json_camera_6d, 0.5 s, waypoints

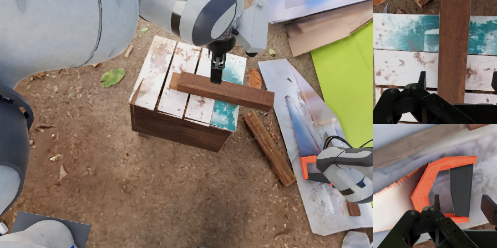R 593 202 1036, 5 26 96, -16 96 -25, 57. L 92 -151 707, 9 40 91, -19 91 -38, 84. Camera 732, 18 -31 -93
{"right": {"position": [0.593, 0.202, 1.036], "rotation": [0.986, 0.142, -0.087, -0.160, 0.955, -0.249], "gripper": 0.057}, "left": {"position": [0.092, -0.151, 0.707], "rotation": [0.978, 0.138, -0.159, -0.189, 0.906, -0.378], "gripper": 0.084}}

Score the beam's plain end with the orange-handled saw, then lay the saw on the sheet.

{"right": {"position": [0.588, 0.202, 1.010], "rotation": [0.986, 0.146, -0.076, -0.162, 0.945, -0.284], "gripper": 0.057}, "left": {"position": [0.093, -0.154, 0.691], "rotation": [0.974, 0.154, -0.165, -0.208, 0.897, -0.389], "gripper": 0.085}}
